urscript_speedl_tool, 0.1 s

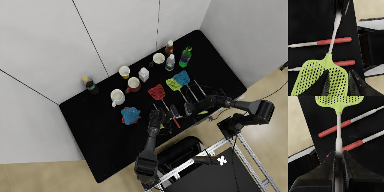R 233 1230 247, -60 76 -24, -13 21 97, 8. L 128 1200 210, 36 93 5, 39 -11 -92, 26. Camera 1362, -1 96 29, 100 1 0

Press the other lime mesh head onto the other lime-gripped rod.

speedl(in_tool([0.003, 0.077, 0.063, -0.86, 0.27, 0.97]), a=5) # right
rq_move(255) # right
speedl(in_tool([0.000, 0.000, 0.000, 0.00, 0.00, 0.00]), a=5) # left
rq_move(189) # left
